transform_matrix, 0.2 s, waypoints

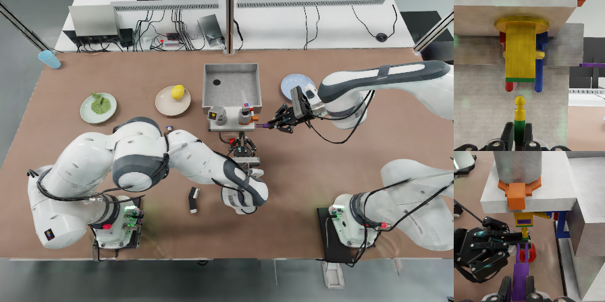R 338 -166 210, -3 75 -66, 100 3 -1, 15. L 332 -46 129, 100 2 8, 2 -100 2, 10. Camera -54 20 937, 35 1 -94, -1 -100 -1
right matrix: -0.008 0.999 -0.031 0.338 0.661 0.028 0.749 -0.166 0.750 -0.015 -0.661 0.210; gripper: 0.015
left matrix: -0.082 0.023 0.996 0.332 0.014 -1.000 0.024 -0.046 0.997 0.016 0.081 0.129; gripper: 0.010

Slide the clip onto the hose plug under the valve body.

right matrix: -0.008 0.999 -0.032 0.338 0.661 0.029 0.750 -0.166 0.750 -0.015 -0.661 0.210; gripper: 0.000
left matrix: -0.072 0.018 0.997 0.333 0.000 -1.000 0.018 -0.046 0.997 0.001 0.072 0.140; gripper: 0.000
